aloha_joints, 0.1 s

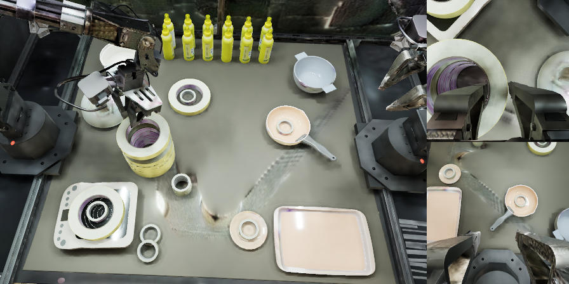R joints 2 -62 40 -2 82 1, -3 -323 267, -2 51 -86, 100 4 0, 43. L joints 10 1 24 -11 87 149, 9 201 123, -28 31 -91, 70 71 2, 23. Camera -368 2 730, 48 0 -88, 4 -100 2
[0.168, 0.024, 0.413, -0.193, 1.523, 2.604, 0.42, 0.041, -1.077, 0.694, -0.027, 1.434, 0.025, 0.77]

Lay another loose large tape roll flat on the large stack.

[0.169, 0.061, 0.452, -0.200, 1.469, 2.619, 0.18, 0.041, -1.077, 0.694, -0.027, 1.434, 0.025, 0.79]
